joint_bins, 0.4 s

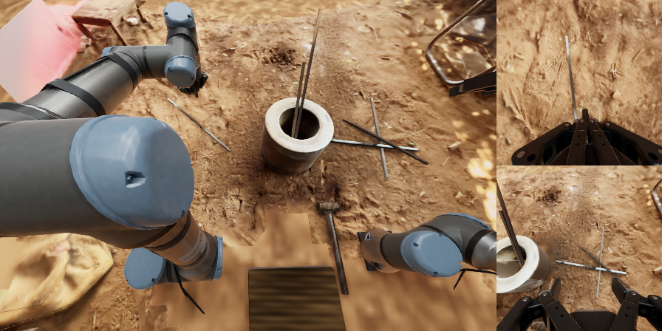R joints -71 -54 -111 -76 82 16, 382 -451 428, 49 2 -87, 1 -100 -2, 87. L joints -88 -106 -94 -60 98 -37, 632 327 199, 17 14 -98, 64 -77 0, 0. Camera 49 124 749, 40 -2 -91, -3 -100 1

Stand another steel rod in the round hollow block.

128 128 128 128 128 128 254 135 123 124 133 125 127 93
